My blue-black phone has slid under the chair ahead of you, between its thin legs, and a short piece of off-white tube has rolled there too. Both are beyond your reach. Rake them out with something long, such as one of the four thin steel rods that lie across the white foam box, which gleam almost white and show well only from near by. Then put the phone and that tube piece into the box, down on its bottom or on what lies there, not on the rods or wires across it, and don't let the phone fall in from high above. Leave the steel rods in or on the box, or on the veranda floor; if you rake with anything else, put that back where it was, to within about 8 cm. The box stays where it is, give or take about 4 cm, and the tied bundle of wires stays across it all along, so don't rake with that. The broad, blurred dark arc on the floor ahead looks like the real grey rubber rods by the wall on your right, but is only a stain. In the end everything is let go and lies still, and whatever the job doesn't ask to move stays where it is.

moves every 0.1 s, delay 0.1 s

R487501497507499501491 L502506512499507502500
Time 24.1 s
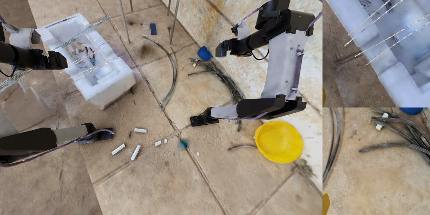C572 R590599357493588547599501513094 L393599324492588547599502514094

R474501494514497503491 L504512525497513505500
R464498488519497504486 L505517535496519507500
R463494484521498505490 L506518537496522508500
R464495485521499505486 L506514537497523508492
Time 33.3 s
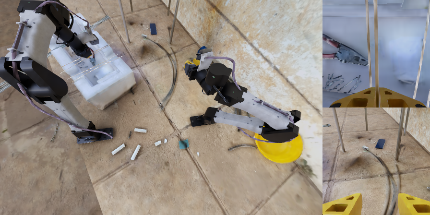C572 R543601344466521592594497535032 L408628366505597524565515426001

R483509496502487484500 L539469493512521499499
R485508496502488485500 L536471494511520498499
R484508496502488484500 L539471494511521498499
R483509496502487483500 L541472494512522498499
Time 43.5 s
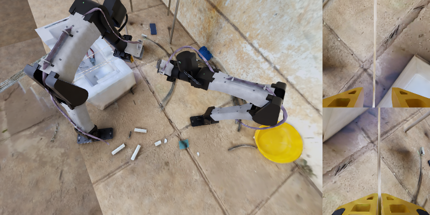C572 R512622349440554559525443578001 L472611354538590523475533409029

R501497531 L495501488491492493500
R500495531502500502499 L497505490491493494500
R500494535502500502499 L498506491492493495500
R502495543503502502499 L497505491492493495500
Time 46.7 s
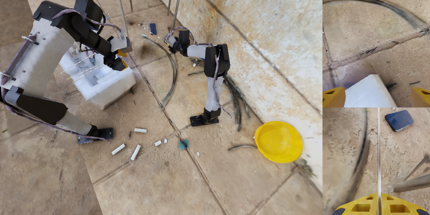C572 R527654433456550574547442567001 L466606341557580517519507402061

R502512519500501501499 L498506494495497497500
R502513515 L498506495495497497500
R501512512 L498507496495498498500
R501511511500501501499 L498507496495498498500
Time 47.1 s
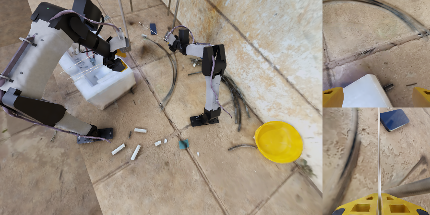C572 R527656438456550575548442566001 L466606340558580517521505402061

R501510511 L499507496496498498500
R502510511 L499507496496498498500
R502510511 L499506496496498498500
R501508509 L499506496496498499500
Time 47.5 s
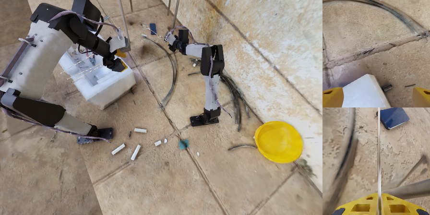C572 R528657440457549576548442565001 L466606339559579516523503403061

R500507506 L499505497497499499500
R499507504 L499503498
R499507503
R499507503
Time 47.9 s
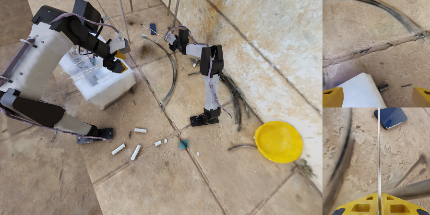C572 R528658441457549576549442565001 L465608339560579515524500403061

R500507502
R500504501
hold
R500498501
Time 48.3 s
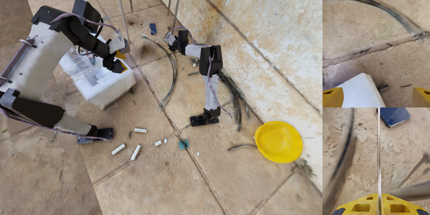C572 R528660442457549575548442566001 L465608339560579515524500403061

hold
hold
hold
hold
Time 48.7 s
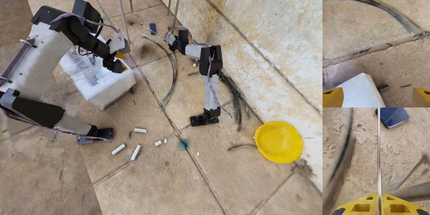C572 R528659442456549575548442566001 L465608339560579515524500403061

R501510501497504497499
R502519502495507494499
R503526503493509491499
R503529503493510490499
R500524502497508493499
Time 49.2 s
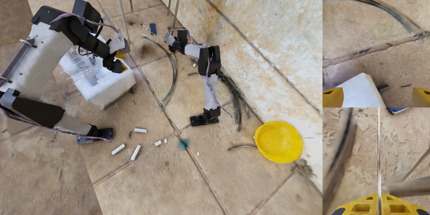C572 R530667443465558573549444567001 L465608339560579515524500403061

R496519500500505496499
R496510499501499497499
R497507498500494496499
R497506497500490496499
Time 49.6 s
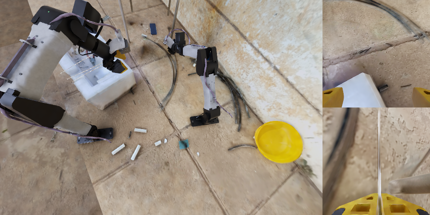C572 R530670443467559574549443567001 L465608339560579515524500403061

R495506496499486495499
R497506495499484495499
R499507495499483495499
R497509494499482496499
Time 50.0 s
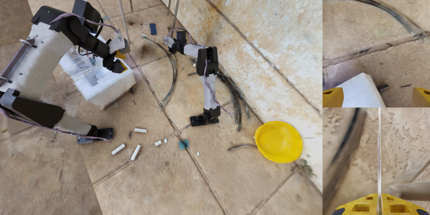C572 R530669443460560569539443572001 L465608339560579515524500403061

R495509493499480496499
R493510491500479496499
R492510490500478496499
R492510488500477497499
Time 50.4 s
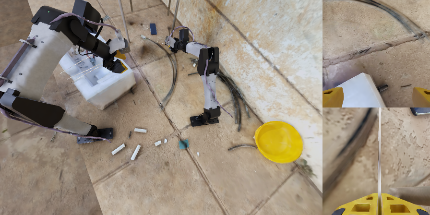C572 R530669443449561561525443578001 L465608339560579515524500403061

R492509487501477497499
R492509486501477497499
R492508485501478497499
R493508484502479498499
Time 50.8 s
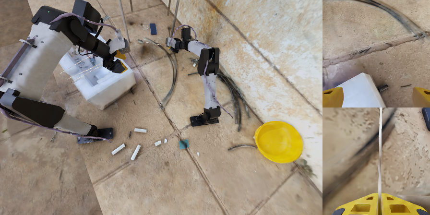C572 R529669440439562549509444582001 L465608339560579515524500403061

R493508483502479498499
R494508482502480498499
R495507482503481498499
R496507480503483498499
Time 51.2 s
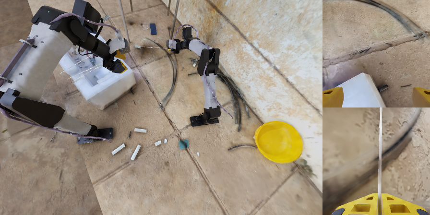C572 R528670436432563538494443582001 L465608339560579515524500403061

R497506479502484499499
R499506476502485499499
R501506474501486499499
R503505471501487498499
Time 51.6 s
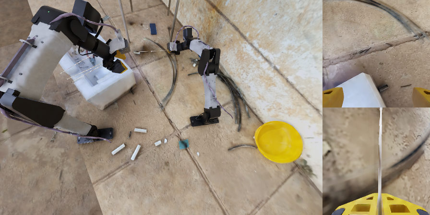C572 R528672430427562528483443581001 L465608339560579515524500403061

R504498471502488497499
R505496469503489497499
R506495468503490497499
R508496466502492497499
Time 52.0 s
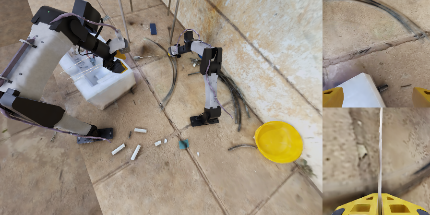C572 R529673423424562521475443578001 L465608339560579515524500403061

R510496466502493498499
R511496466503494498499
R512496466503494498499
R512496464502495498499
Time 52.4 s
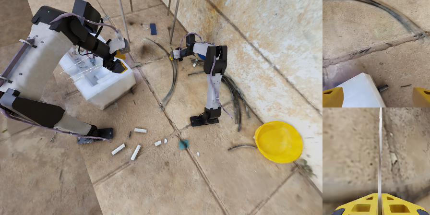C572 R532673414424562517471443577001 L465608339560579515524500403061

R512496463503496498499
R513496462503497498499
R513496461502497498499
R514496461502498497499
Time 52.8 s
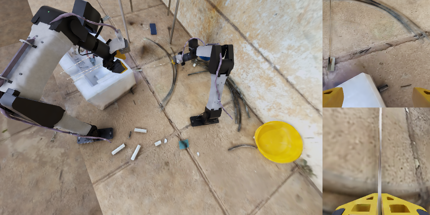C572 R537673402423563515469443576001 L465608339560579515524500403061

R514496461502498497499
R514496460502499497499
R514496460503499498499
R514496459503500498499
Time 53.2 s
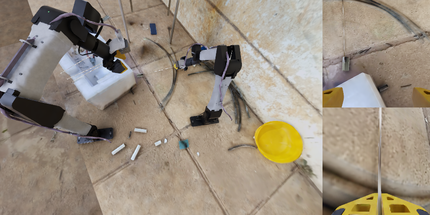C572 R542673391424563515468444577001 L465608339560579515524500403061

R514496458503500497499
R513496457503500497499
R513496458503500498499
R513496458503501498499
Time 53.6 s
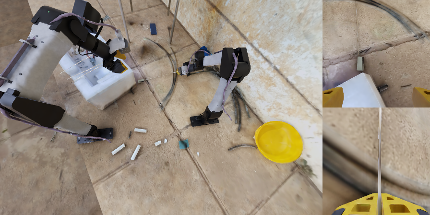C572 R546673380424563516469444577001 L465608339560579515524500403061

R512496458503501498499
R510496457503501498499
R509496457503501498499
R509496458503501498499
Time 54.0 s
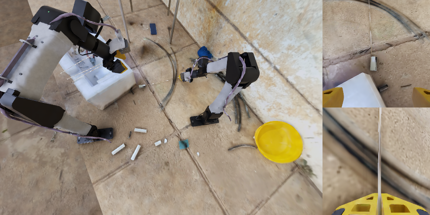C572 R550673366425564518471444578001 L465608339560579515524500403061

R508497461503501498499
R505497471503500498499
R504498475503500498499
R503499477503500498499
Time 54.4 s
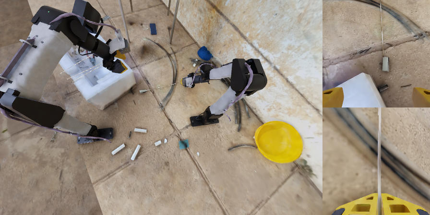C572 R552672357426564519471444578001 L465608339560579515524500403061

R503499477
R503500480
R503500483
R503500484
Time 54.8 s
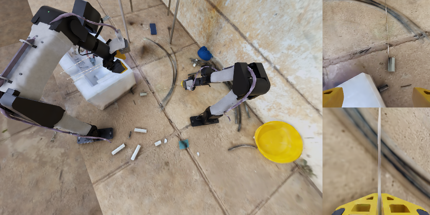C572 R552672352426564520472444578001 L465608339560579515524500403061

R502500484502500499499
R502500484
R502500483
R502500486
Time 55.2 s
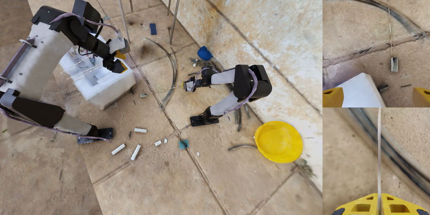C572 R553672349426564520472443578001 L465608339560579515524500403061

R501500489
R501500491
R501501491
R501500492
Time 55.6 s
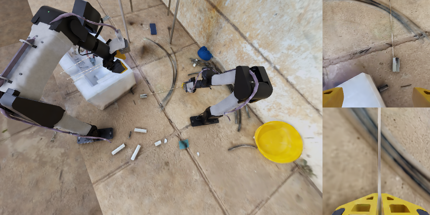C572 R553672348426564520472443577001 L465608339560579515524500403061

R501501492
R501501494
R501501496
R501501498
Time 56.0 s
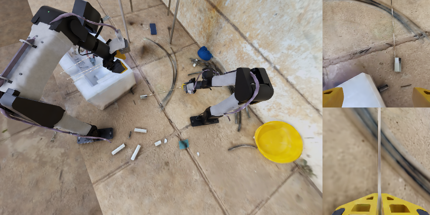C572 R553671347426564521472443577001 L465608339560579515524500403061

hold
hold
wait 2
R498488507499505502499 L506513495498500506500
R496475515499509506499 L512526490497501511500
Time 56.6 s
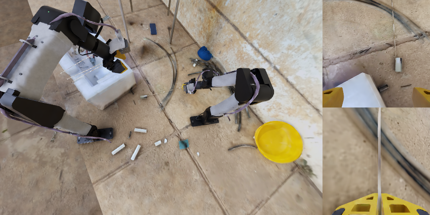C572 R553671347426564521472442576001 L465608339559579515524500403061

R494466520497511509499 L514533487497501515500
R491467529496514511499 L514534486497501516500
R488468539496516511499 L512533489497500516500
R488473536496516510499 L508529492498499513500
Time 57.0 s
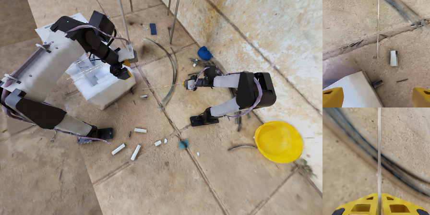C572 R553664353426560531483439578001 L470616334549586511520501402061

R486482538494517508499 L509531494497498513500
R486490541493518506499 L509535493496498514500
R488495541493517505499 L510534493496499514500
R489499542493519505499 L510538493496499514500
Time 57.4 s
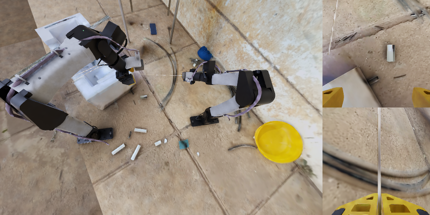C572 R549659366430556544500438578001 L474624330538592509518502402061

R489499545494520504499 L510540493496499515500
R489498543494519504499 L509537493496499514500
R490497545495520504499 L508538494496499513500
R489497547496520504499 L507539495497499512500
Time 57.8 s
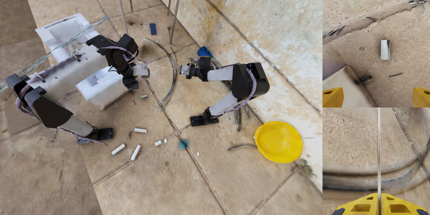C572 R547659377437556553512439578001 L477632327529596506517501401061

R489498544497519504499 L506536495497499511500
R489498545497519504499 L506537495497499510500
R489498547497520504499 L506538496498499509500
R489497545498519504499 L504536496498499509500
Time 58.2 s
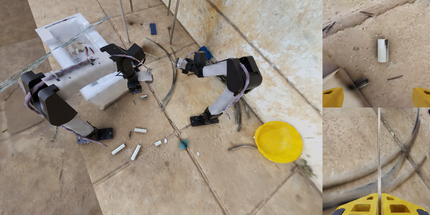C572 R544659389447557563526440576001 L479641326522597505516501401061

R489497545499520505499 L503537495497499508500
R488498547499521505499 L503537496498499507500
R488498544499519504499 L502535496498499507500
R488497544499519504499 L502536496497499506500
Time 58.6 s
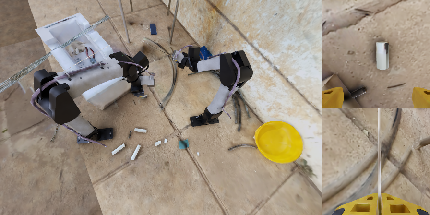C572 R541659404460556573541440569001 L481650325517598504516501401061

R489499545499520504499 L502537497498499505500
R489500542499519504499 L501535497498499505500
R489501542499520504499 L500535495497500505500
R488501544499521504499 L500536496497500505500
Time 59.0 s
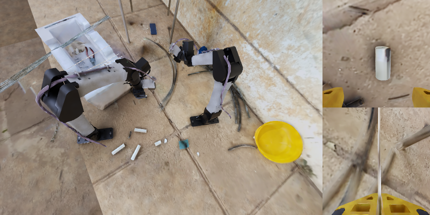C572 R538658417473556578552440561001 L482658326517598505517502401061

R488500541500519504499 L500534496497500505500
R489500541500520505499 L500534495497500505500
R489500540500520505499 L500531495498500504500
R489500538501519505499 L500530495498500504500
